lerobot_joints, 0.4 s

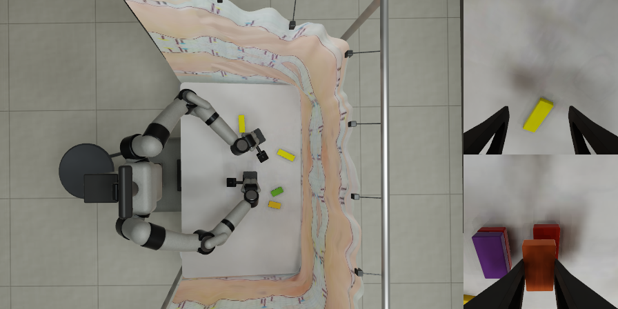R joints -55 12 -74 -62 -50 -39 -57, 442 -1 43, 1 -1 -100, 0 100 -1, 27. L joints -38 41 -50 -106 -18 75 -68, 449 195 107, 0 0 -100, -86 -50 0, 59. Camera 373 119 1991, -1 1 -100, 100 0 -1
{"right_j1.pos": -54.6, "right_j2.pos": 11.9, "right_j3.pos": -74.3, "right_j4.pos": -62.3, "right_j5.pos": -50.1, "right_j6.pos": -38.5, "right_j7.pos": -56.5, "right_grip.pos": 30, "left_j1.pos": -37.9, "left_j2.pos": 41.0, "left_j3.pos": -50.4, "left_j4.pos": -105.9, "left_j5.pos": -17.8, "left_j6.pos": 74.9, "left_j7.pos": -68.0, "left_grip.pos": 66}

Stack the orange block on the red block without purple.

{"right_j1.pos": -53.5, "right_j2.pos": 10.6, "right_j3.pos": -73.7, "right_j4.pos": -60.5, "right_j5.pos": -52.2, "right_j6.pos": -38.8, "right_j7.pos": -55.0, "right_grip.pos": 0, "left_j1.pos": -37.9, "left_j2.pos": 41.0, "left_j3.pos": -50.4, "left_j4.pos": -105.9, "left_j5.pos": -17.8, "left_j6.pos": 74.9, "left_j7.pos": -68.0, "left_grip.pos": 66}
